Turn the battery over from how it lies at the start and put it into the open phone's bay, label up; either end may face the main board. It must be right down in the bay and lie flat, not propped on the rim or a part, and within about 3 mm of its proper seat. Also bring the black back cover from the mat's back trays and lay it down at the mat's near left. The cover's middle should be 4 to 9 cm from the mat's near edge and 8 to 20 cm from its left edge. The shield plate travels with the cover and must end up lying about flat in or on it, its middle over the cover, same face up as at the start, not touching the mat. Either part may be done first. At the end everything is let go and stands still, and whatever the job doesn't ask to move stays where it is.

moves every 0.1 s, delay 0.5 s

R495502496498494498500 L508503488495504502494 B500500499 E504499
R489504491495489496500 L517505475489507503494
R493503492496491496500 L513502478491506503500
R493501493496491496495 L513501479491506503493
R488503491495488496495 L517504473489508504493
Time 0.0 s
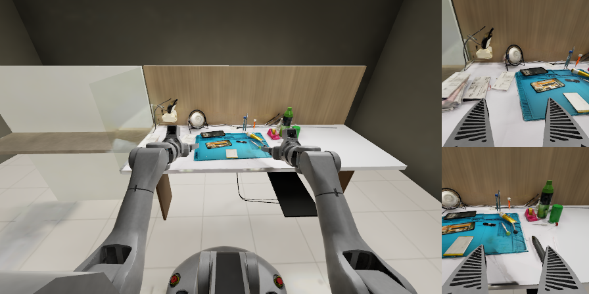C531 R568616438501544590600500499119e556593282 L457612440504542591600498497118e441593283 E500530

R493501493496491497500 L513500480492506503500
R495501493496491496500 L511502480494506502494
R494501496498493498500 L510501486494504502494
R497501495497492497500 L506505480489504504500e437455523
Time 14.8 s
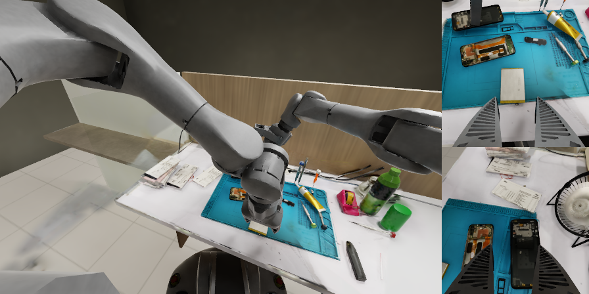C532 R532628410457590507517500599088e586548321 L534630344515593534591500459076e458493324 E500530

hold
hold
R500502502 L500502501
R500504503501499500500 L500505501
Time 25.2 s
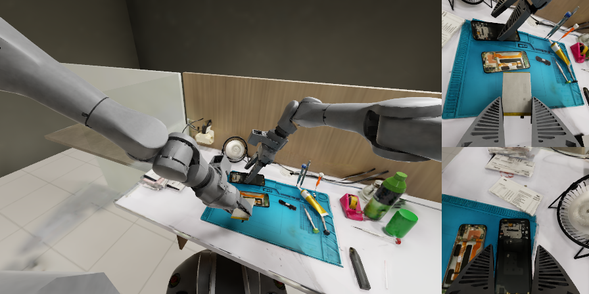C531 R531636409455589507513499599086e585546321 L518625351546584528585466461058e421491317 E500530

R501504499
R501504499
R501504499
R502504499
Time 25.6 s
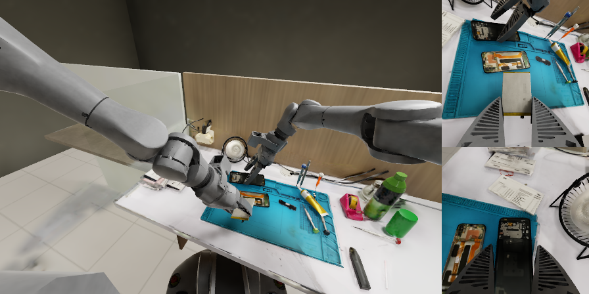C531 R530638409455589506513500599086e584547321 L518625351546584528585466461058e421491317 E500530

R502503499
R501502500
hold
hold
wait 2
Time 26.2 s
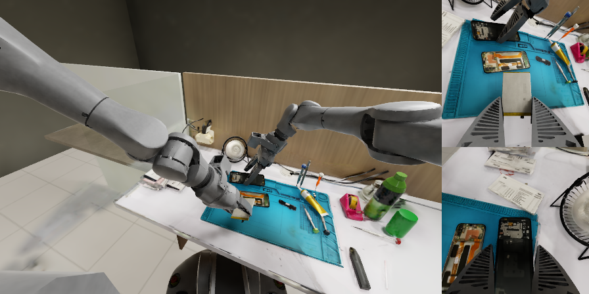C531 R530638409455589507513500599086e584547321 L518625351546584528585466461058e421491317 E500530

R500501500
R500502499
hold
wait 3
R501501500500500500494
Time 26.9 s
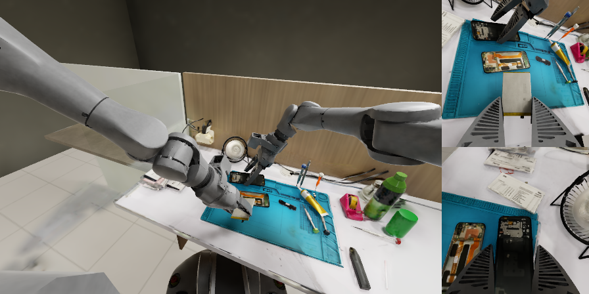C531 R530639409455589507514500599086e584548321 L518625351546584528585466461058e421491317 E500530

R501500500500500500494
R500500500500500500488
R500500500500500500488
R500500500500500500488
R500500500500500500488
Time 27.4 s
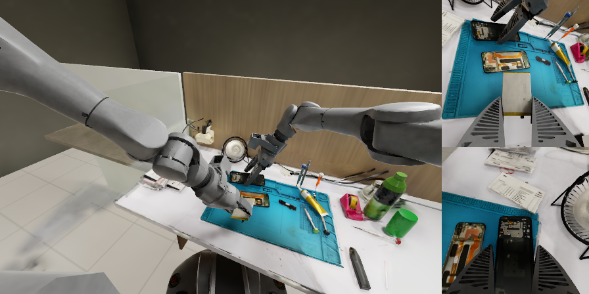C531 R530639409455589507513500599085e584548321 L518625351546584528585466461058e421491317 E500530

R500500500500500500494
R500500500500500500494
R500500500500500500494
R500500500500500500504
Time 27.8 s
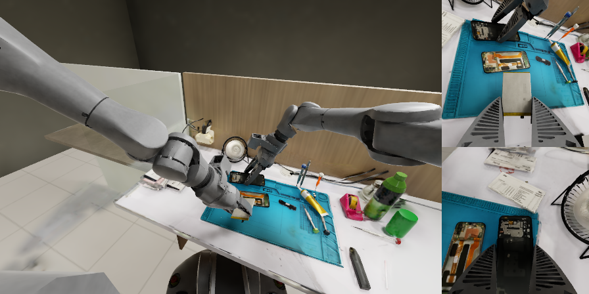C531 R531640409455589507514500599074e584548321 L518625351546584528585466461058e421491317 E500530

hold
hold
R500485499 L489494503499499493500
R500470498 L478488507498499486500
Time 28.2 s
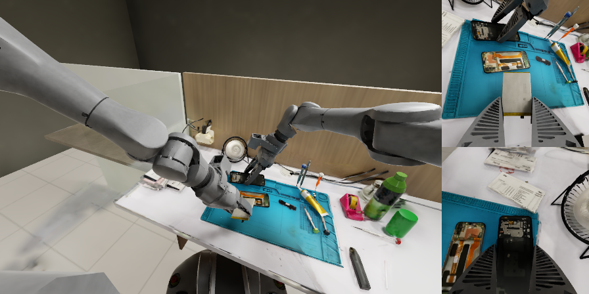C531 R531640409455589506514500599074e584547321 L518625351546584528585466461058e419491316 E500530

R501473501 L482489507498499490500
R500483488 L483488511499498490500
R499487472500502501500 L479487509498499487500
R502489475 L481490509498498490500
R504493475 L483489510499498491500e474516477
R501495469 L482489507499499489500e472520475
R501496466500502500500 L480492506498498488500
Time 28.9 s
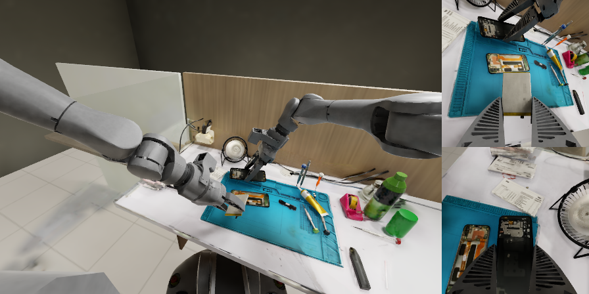C531 R530633407456589506513499599074e589543320 L512622353558577526580453463058e408493310 E500530

R502497466 L479493506497498489500
R502497465499502500500 L479492508497498489500
R501497466 L479492508498498489500
R501497466500502500500 L479493506498499489500e490515489
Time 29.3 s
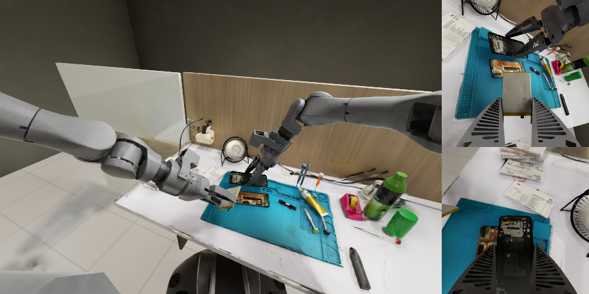C531 R530630396455589507514499599074e602540314 L505617356569568524572440464058e397497301 E500530

R501497464e520504478 L479493505498499489500
R501497465500502500500e517505479 L479495505497498489500
R503503464 L480495504497499489500
R501502467498502500500 L481496504498499490500
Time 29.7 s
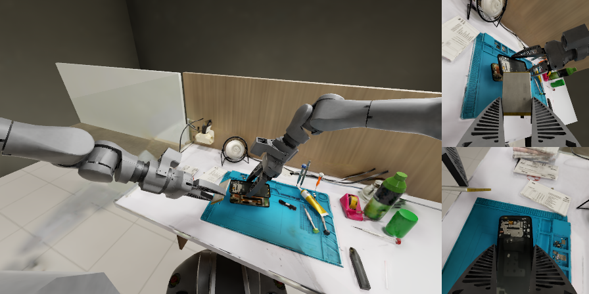C531 R529630382455589508516499599074e613538307 L498613359579556523561427468058e390503294 E500530

R501500474 L484499503498499492500
R501500479 L487499501498500494500
R501505486 L488499501498500494500
R500509492 L490498502498500494500
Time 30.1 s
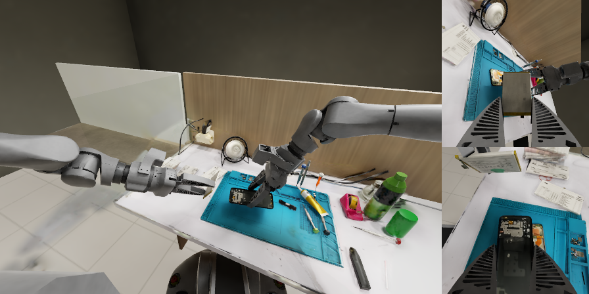C531 R528629368456589509517498598074e619539299 L490608362588542523548417471058e388508292 E500530

R500510494 L491500501498499495500
R499508495 L493500500498500496500
R499506496 L494500500499500497500
R499506497 L495500500499500497500
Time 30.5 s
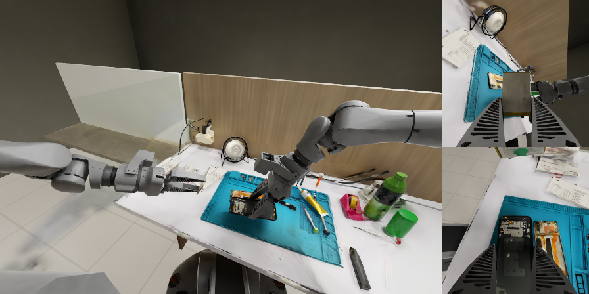C531 R528630358456589509519499598074e623539294 L484605364592532523538411473058e388511294 E500530

R500506497500501500500 L495499500499500497500
R500506497 L495500501499500497500
R500505496 L496500500
R499503497 L499502499
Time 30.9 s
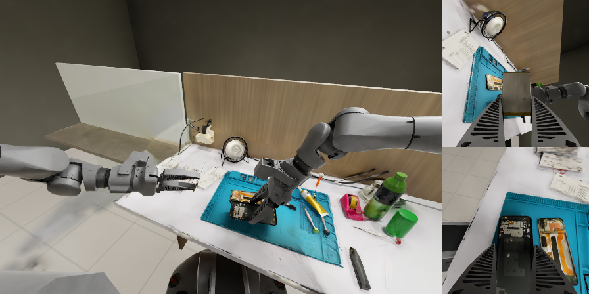C531 R528633356456589509519500598074e623541293 L481604365594526523531408475058e389513296 E500530

R499500498 L500502499
R499500498
R499500499
R499500499
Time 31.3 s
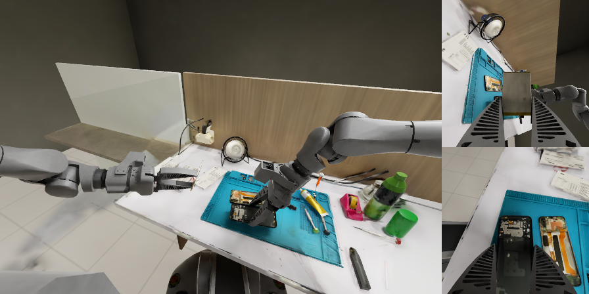C531 R529636356456589510520499598074e624541292 L479603366595522523528407476058e390514297 E500530

hold
hold
hold
hold
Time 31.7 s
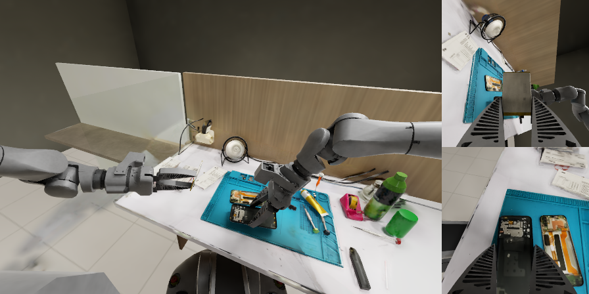C531 R529636355456589509520499598074e624542292 L478603365595522523527407476058e390514298 E500530

hold
R500502500
R500505499501500500500
R500505500
R500505500502500499500
R501506501
R501505500
R502505501
R502506502502500498500
R501506502
R501505500
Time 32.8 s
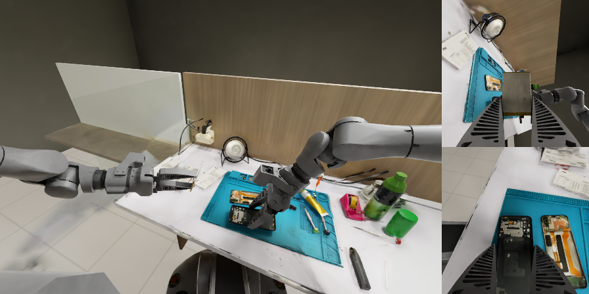C531 R528638355456589511520498598074e624543292 L478603365595522523527407476058e390514298 E500530

R502504501500499499514
R502502502500499499512
R501500501501500500507
hold
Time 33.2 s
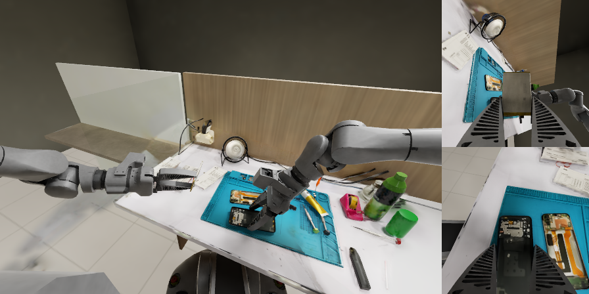C531 R528640355457589512521497598074e624543291 L478603365595522523527407476058e390514298 E500530

hold
hold
hold
hold
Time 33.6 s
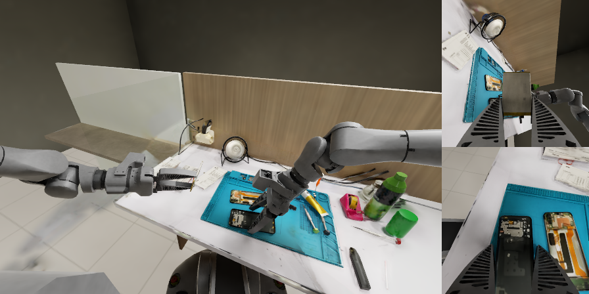C531 R528641355457590511520498598084e623544292 L478603365595522523527407476058e390514298 E500530

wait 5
R498485501498501501500 L503496499499499498500
R497470502496502503500 L505493498499499497500
R498462503496503504500 L506493497499500497500
R498466505492506507500 L508492497499500496500
R495469505488509510500 L510490496499500495500
R494471508487510511500 L510490495499500495500
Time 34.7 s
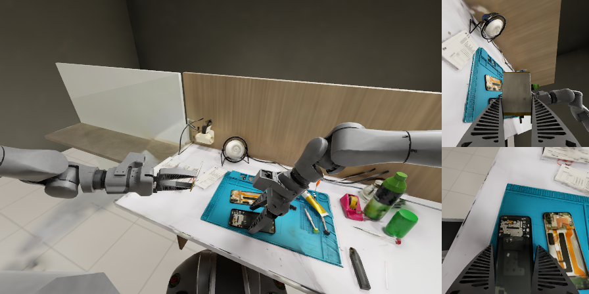C531 R528641355457590511520497598084e624543291 L478603365595522523527407477058e390514298 E500530

R492472507488509512500 L510489496499500495500
R491473507488509512500 L509489497499500494500
R491474506487509512500 L509489497499500494500
R492475505487509512500 L510490496499500495500
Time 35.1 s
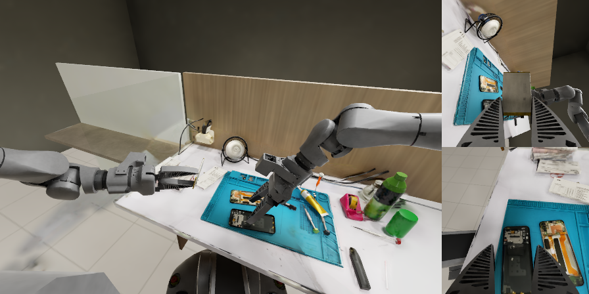C531 R526628355450586506526509596084e624540292 L481600365596517524522405478058e390515297 E500530

R492476503486509512500 L510489496499500495500
R492477503486509512500 L510489496499500495500
R492477503486509511500e497509501 L510489496499500495500
R492477503486509511496e498509500 L510489496499499495500
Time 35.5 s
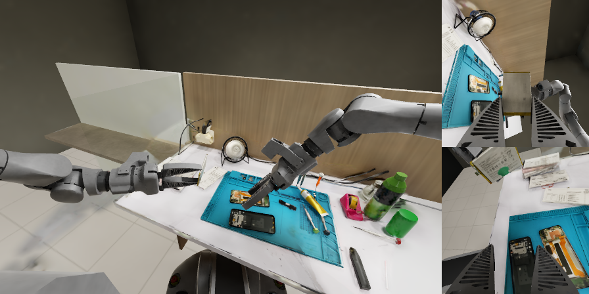C531 R523617357436577499535531589084e624539293 L484595364597510524515403480058e390515298 E500530

R493482499485509512500 L509489496499499495500
R493479501486509512500 L509490497499500495500
R493477502486509512500 L509489497499500495500
R494477503486510512500 L510490496499500495500
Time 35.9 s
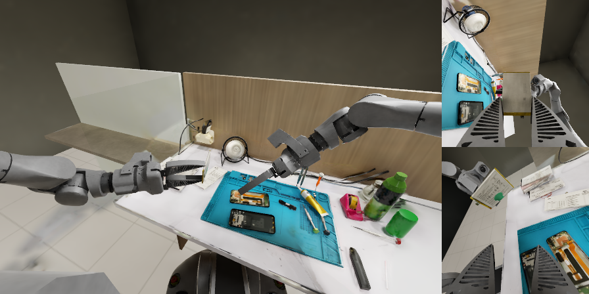C531 R520606360423564495538552576084e623540294 L488591363597504524508402481058e390516298 E500530

R494477504486510511500 L510489496499500495500
R495477504486509511500 L510489496499500495500
R494476504486509512500 L510489496500500495500
R495479504487508511500 L509490496500500495500
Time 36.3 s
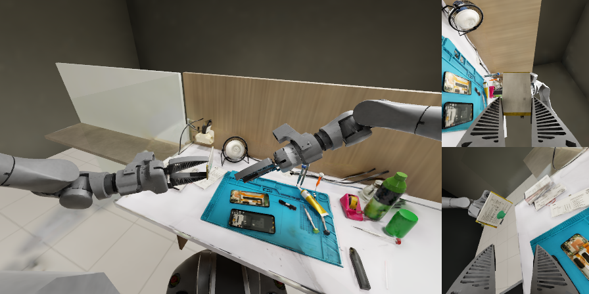C531 R516597361413548495536572560080e623543294 L491586362597497525502401483058e390517298 E500530

R496483503489507509500 L508492496499500496500
R497487502491506507500 L507493497499500497500
R497489501493504506500 L505494498499500497500
R497490501495504505500 L504496498
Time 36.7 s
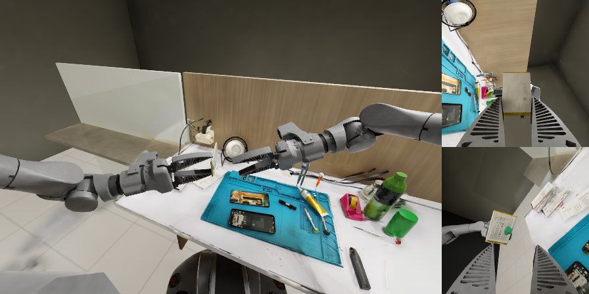C531 R513586363405532500529587540080e623544292 L495582361596491525495401484058e391518298 E500530

R497491501496503504500 L504497497500500498500
R498493501496502503500e500505496 L504496498
R498493501496502503500 L504497498
R498495499495502503500 L503497499500500499500
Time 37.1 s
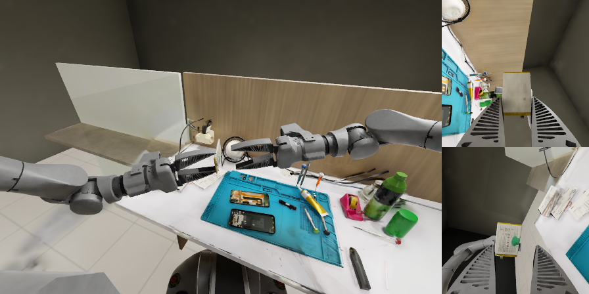C531 R511579364402520506521595525080e624546289 L497579360596486526490402485058e391519299 E500530

R498494499496502503500 L502497500
R498494499497502503500 L503498499500500499500
R499497500 L502498499
L501499498
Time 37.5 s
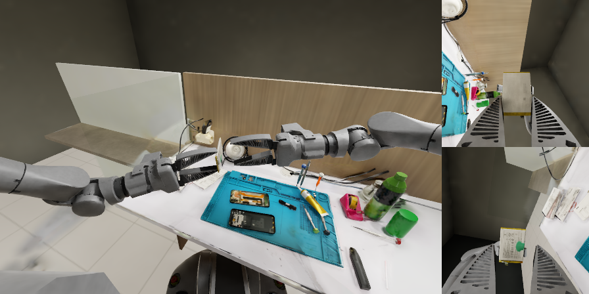C531 R510576366402516509517597520080e625547288 L499577359595484526487402486058e391519299 E500530

L501499498
hold
hold
hold
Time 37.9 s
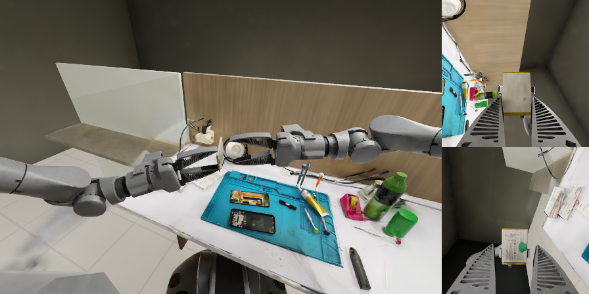C531 R509574365401513511514598515080e625547286 L499577359595483526486402486058e391519299 E500530

hold
hold
R494500501500500500493
R489500501500501500493
R486500500
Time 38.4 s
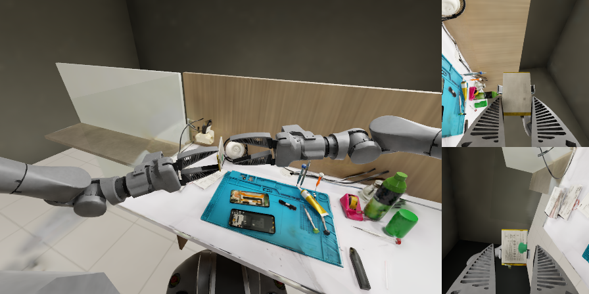C531 R509574365401512511514598515080e626547286 L500576359595483526486402486058e391520299 E500530

R491500499
R492500499
R492501500
R492501499
R494500499
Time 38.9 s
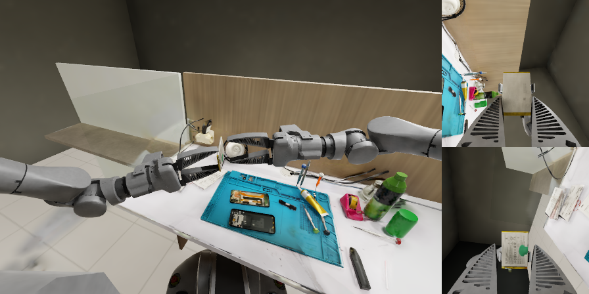C531 R507574366401512512514598514073e625548286 L500576359595483526486402486058e391520299 E500530

R494500499
R493501500
R494501500
R496500499500500501491
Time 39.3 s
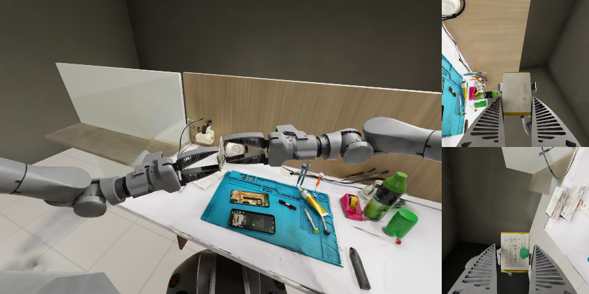C531 R504574366402512512514598515073e625548287 L500576359595483526486402486058e391520299 E500530

R498500499500500500491
R499500499500500500483
R500500500501500500483
R500499500501500500483
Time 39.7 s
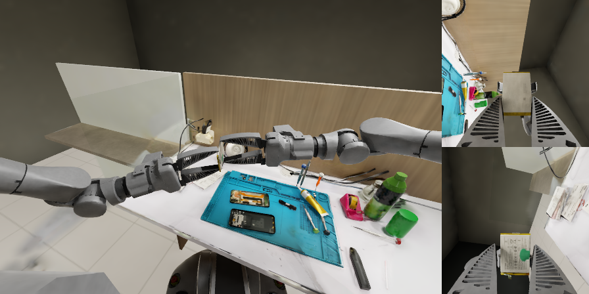C531 R502574367401512512514598515073e624548288 L500576359595483526486402486058e391520299 E500530

R500499499500500500491
R500499499500500500491
R500500500500500500491
R499500500
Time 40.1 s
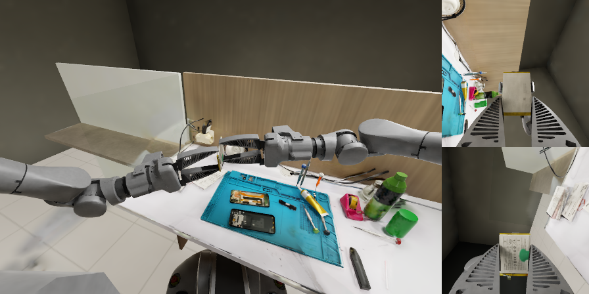C531 R501574366401512512514598514059e624549288 L500576359595482526486402486058e391520299 E500530

hold
hold
L500500501499500500518
L500500501499500500518
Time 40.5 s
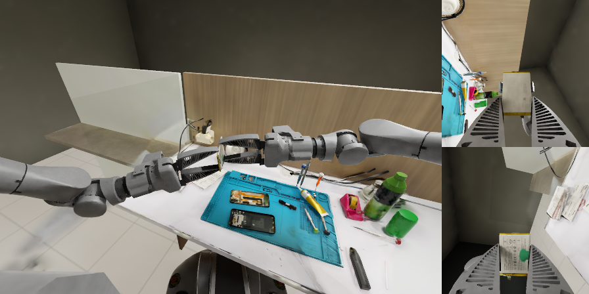C531 R501574366401512513514598515058e624549288 L500576359595482526486402486058e391519299 E500530

L500500500500500500513
hold
hold
hold
hold
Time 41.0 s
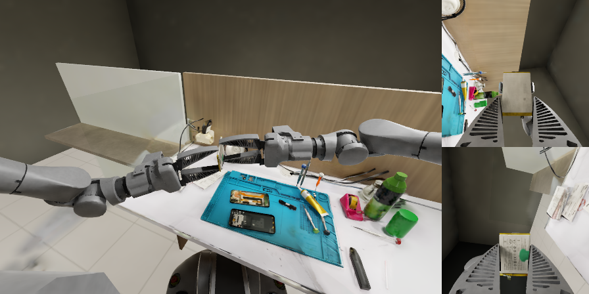C531 R501574366401512512514598515058e624549288 L500576359595483526486402486068e391519299 E500530

R514504500503497497490 L494501499
R527510501505494493490 L489502497
R523513504508491489490 L487503496
R512515506509489488490 L487503497
R507515507509489488490 L487505498500500502500
R506515506509489488490 L488507499500500503500
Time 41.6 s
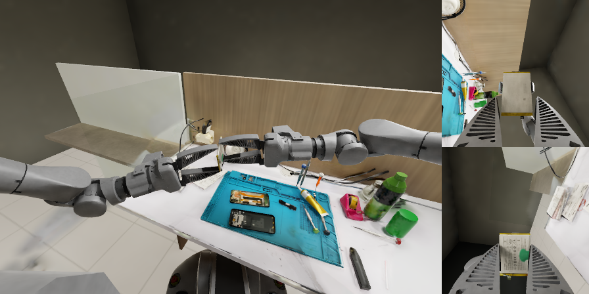C531 R502575366401512512514598515058e624548288 L499576359595483526486402486075e391519299 E500530

R506514506509489488490 L491507502501500504500
R506513507509489488490 L493509502501501504500
R507514506509489488490 L494510502501501505500
R507514505509489487490 L495509502501501505500
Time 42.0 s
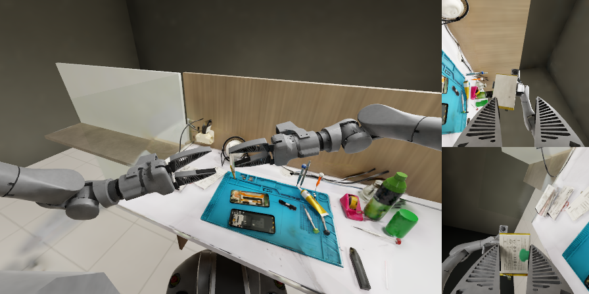C531 R510583367404527501527592528058e620546295 L494578358595483526487402486075e390520298 E500530

R506514506509489487490 L494509503501500505500
R506513507509489488490 L494510503501500505500
R507514507509489488490 L494509502500501504500
R506513508510489488490e486480513 L494509502500501504500
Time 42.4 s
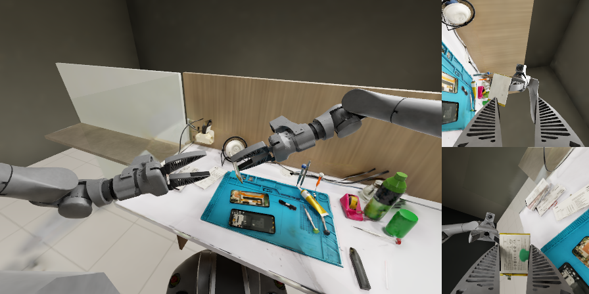C531 R513591370411544491537582544058e613543305 L491582359596488526492402485075e389519297 E500530

R506513508510489488490e487480512 L495510502501501505500
R507510511511489487490 L495510502501501505500
R507512510510489487490 L495510502501500505500
R506513508510489488490 L495510502501500505500
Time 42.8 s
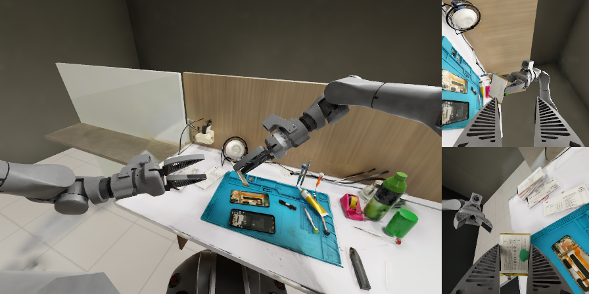C531 R517599371423562484543568559058e606537312 L489586360597494525499401483075e389518296 E500530

R506514507510489488490 L495508503501501505500
R508515508510489487490 L494509504501501505500
R508515508510489487490 L495510502500501505500
R508515509510489487490 L495511502500500505500
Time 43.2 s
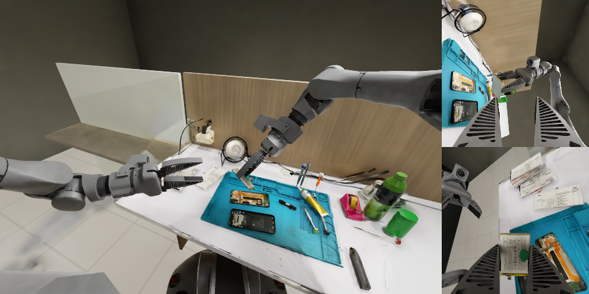C531 R520607373438577482543552574058e601531317 L486590361597500525505402482075e389517297 E500530

R508516509509489487490 L495510502501500505500
R508516509510489487490 L494509503501501505500
R508517509510488487490 L494509504501501504500
R509518508509489487490 L495510503501501505500
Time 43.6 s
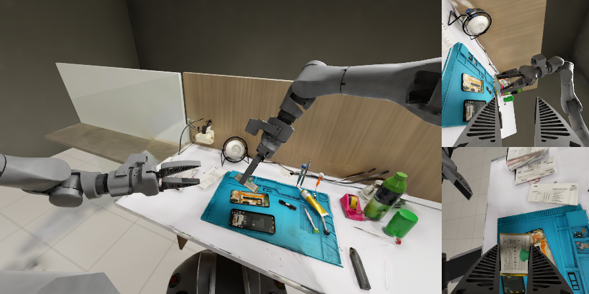C531 R523614376456588484539534586058e597528320 L484593362597506524511403480075e390516297 E500530

R508519509509490489490 L496510501501500505500
R507518507507492491490 L496507502501500504500
R507517506505494492490 L497505501
R505516503503497495490 L497504501500500502500
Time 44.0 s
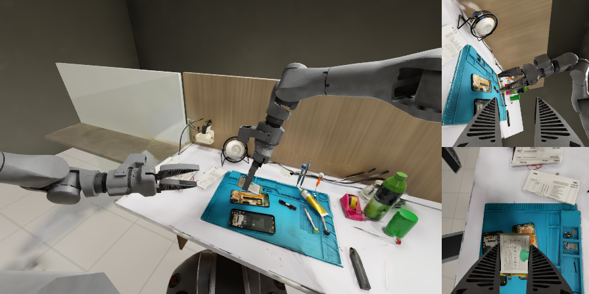C531 R526622378475596491529517594058e592526322 L482597363596512524518404479075e390516297 E500530

R503513501 L498504500
R504511501 L499503500500501502500
R504509502 L499503500
R505507503 L499503500
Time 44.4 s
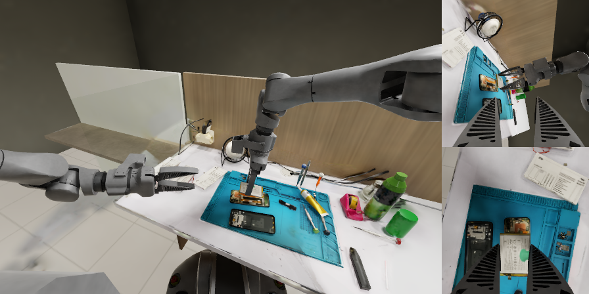C531 R529629381490599499518503598058e588526323 L480601364596518524523405478075e390515297 E500530

R504507503 L499502500500500501500
R504507504 L500502499
R504507503 L500502499500500501500
R503505503
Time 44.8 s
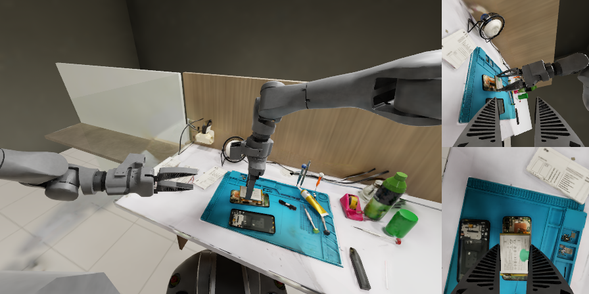C531 R529634381492600500516502599058e587528324 L479602365595520524525406478075e390515297 E500530

R503503503
R503501503
R504501503
R504501503
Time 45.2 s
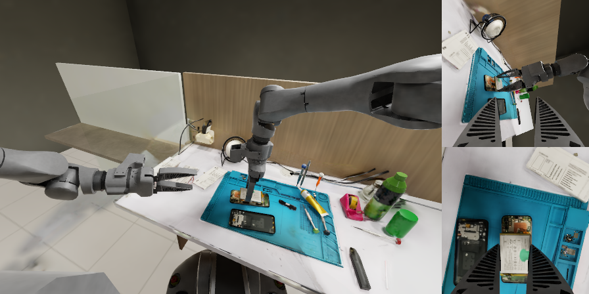C531 R529637381492600500516502599058e587530323 L478603365595521524526406478075e390515298 E500530

R503501502
R502500502
hold
hold
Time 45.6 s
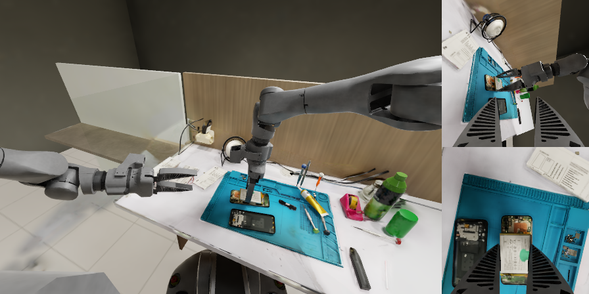C531 R529637381492600500516502599058e586530323 L478603365595521524527406478075e390515298 E500530

hold
hold
R500502500500499500506
R500505499
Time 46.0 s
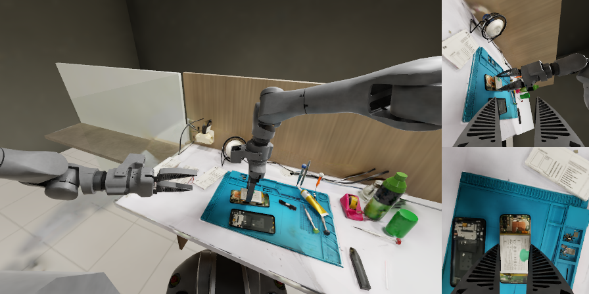C531 R530638382493600500516501599058e586531323 L479603365595521524527406477075e390515297 E500530

R500506498
R500506499
R501504501
R501502501
R502501500
R503500499
